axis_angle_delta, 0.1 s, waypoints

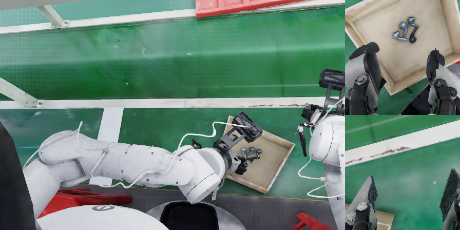R 428 -449 148, 64 -16 -75, -25 -97 0, 80. L 303 -228 142, 38 -43 -82, -74 -68 1, 54. Camera 140 -201 856, 35 23 -91, 8 -97 -21

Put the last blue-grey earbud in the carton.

right position: 0.0 0.0 0.0; rotation: 0.03 0.57 0.82 0.2; gripper: 8.0
left position: -0.9 2.4 1.1; rotation: -0.44 -0.41 -0.80 9.0; gripper: 7.0
